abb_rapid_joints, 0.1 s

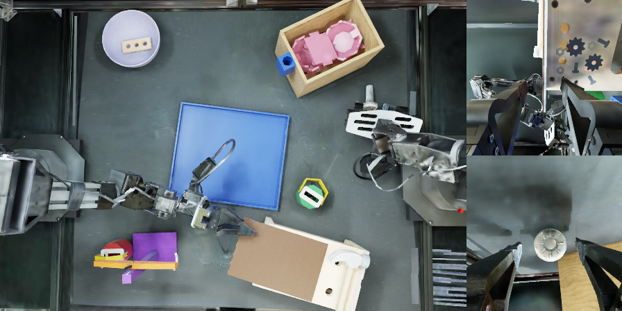R joints -18 -8 63 -51 40 -59, 172 -303 24, 50 -6 -86, 12 99 0, 58. L joints -7 22 46 9 -69 -94, -101 -18 131, -28 -96 0, -1 0 -100, 37. Camera 0 -8 853, 7 3 -100, 1 -100 -3
T_ROB_R: MoveAbsJ [-18.1,-8.2,63.3,-50.6,39.5,-59.3], vmax, fine, tool0;
T_ROB_R: g_MoveTo 57.6;
T_ROB_L: MoveAbsJ [-7.2,21.8,46.1,9.1,-69.1,-93.6], vmax, fine, tool0;
T_ROB_L: g_MoveTo 36.5;

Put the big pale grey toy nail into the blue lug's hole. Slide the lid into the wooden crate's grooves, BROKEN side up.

T_ROB_R: MoveAbsJ [-18.3,-7.8,63.5,-51.3,39.0,-58.8], vmax, fine, tool0;
T_ROB_R: g_MoveTo 58.4;
T_ROB_L: g_MoveTo 35.5;
